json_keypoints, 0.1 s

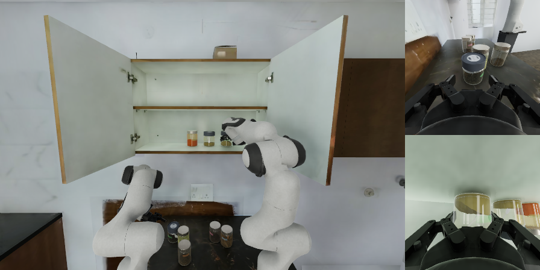R 645 -200 715, 83 36 -42, -39 92 1, 81. L 524 279 104, -16 -89 -42, -98 20 -5, 85. Camera -577 21 919, 99 -3 -14, -3 -100 0
{"right": {"points": [545.3, -243.5, 765.5, 664.8, -246.5, 714.3, 625.2, -154.2, 714.9]}, "left": {"points": [544.0, 385.7, 154.7, 473.2, 289.4, 101.2, 575.7, 268.2, 106.4]}}

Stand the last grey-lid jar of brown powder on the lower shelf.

{"right": {"points": [545.2, -243.4, 761.0, 658.9, -233.0, 709.9, 631.0, -167.7, 710.4]}, "left": {"points": [539.4, 366.7, 135.9, 468.6, 270.5, 82.3, 571.2, 249.1, 88.0]}}
